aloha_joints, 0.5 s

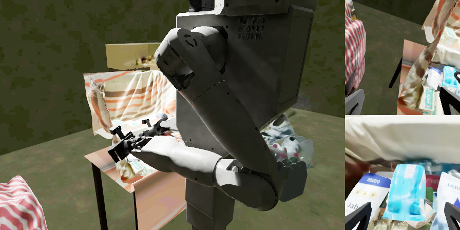R joints -6 -25 41 98 -53 -26 -41, 554 -67 21, 74 10 -66, 6 -99 -8, 89. L joints -44 -6 6 -133 15 22 5, 362 234 161, 93 -4 -36, 7 -95 30, 89. Torso joints -60. Base. Head 0 54. Camera -454 701 644, 66 -67 -34, -71 -71 0
[-0.763, -0.108, 0.111, -2.313, 0.270, 0.386, 0.089, 0.99, -0.106, -0.439, 0.724, 1.709, -0.920, -0.448, -0.724, 0.98, -0.060, 0.000, 0.000, 0.000, 0.000, 0.947]

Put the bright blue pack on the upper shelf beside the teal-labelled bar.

[-0.763, -0.108, 0.111, -2.313, 0.270, 0.386, 0.089, 0.99, -0.084, -0.421, 0.708, 1.703, -0.897, -0.443, -0.712, 1.00, -0.060, 0.000, 0.000, 0.000, 0.000, 0.947]
